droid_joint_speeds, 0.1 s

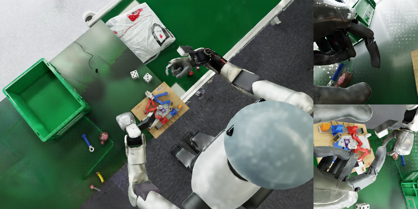R joints -40 -10 17 -56 -31 56 14, 434 -110 266, -47 87 15, 83 49 -26, 39, tips 94 96 105, 39 150 136, 15 103 70, -4 109 76, -20 105 68. L joints -33 18 -43 -83 -57 -41 22, 429 194 73, 1 18 -98, -97 25 4, 24, tips 93 -108 96, 40 -140 132, 15 -102 70, -3 -112 70, -17 -107 70. Camera 246 168 1236, 14 -12 -98, -68 -73 -1

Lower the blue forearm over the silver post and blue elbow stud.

[0.00, 0.00, 0.00, 0.00, 0.00, 0.00, 0.00, 0.52, 0.000, 0.000, 0.000, 0.000, 0.000, 0.000, 0.000, 0.000, 0.000, 0.000, 0.000, 0.000, 0.000, 0.000, 0.000, 0.11, 0.11, 0.28, 0.05, 0.10, 0.09, 0.15, 0.63, 0.000, 0.000, 0.000, 0.001, -0.014, 0.004, 0.000, 0.000, 0.000, 0.000, 0.000, 0.000, 0.000, 0.000, 0.000]
